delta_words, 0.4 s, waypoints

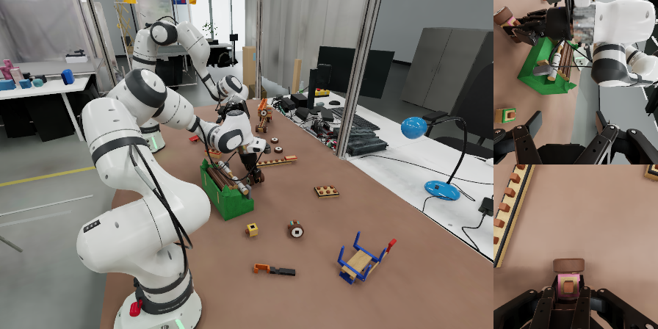R 37 678 953, 23 97 10, 48 -3 -88, 32. L -129 502 1122, -29 30 -91, -24 -94 -24, 84. Camera 716, 0 53 85, 100 0 0

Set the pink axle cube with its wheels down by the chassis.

R left 2 down 8 away 2 tipaway 0 close 32 L right 0 tipaway 0 close 1
